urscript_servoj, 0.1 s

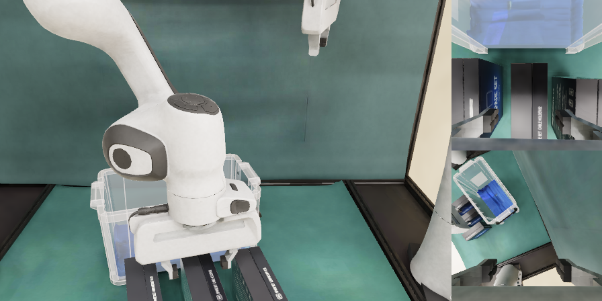R joints -14 -42 -14 -146 -10 105 33, 237 -234 411, 0 -1 -100, 92 -39 1, 78. L joints 5 16 -25 -143 16 157 -79, -65 3 107, -1 -1 -100, 24 -97 0, 74. Camera -594 -30 563, 91 -2 -42, -2 -100 0
servoj([-0.2390, -0.7388, -0.2475, -2.5563, -0.1823, 1.8252, 0.5733]) # right
rq_move(0) # right
servoj([0.0917, 0.2803, -0.4330, -2.4890, 0.2866, 2.7371, -1.3704]) # left
rq_move(14) # left

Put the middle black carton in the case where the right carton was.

servoj([0.0866, 0.2796, -0.4331, -2.4712, 0.2881, 2.7118, -1.3723]) # left
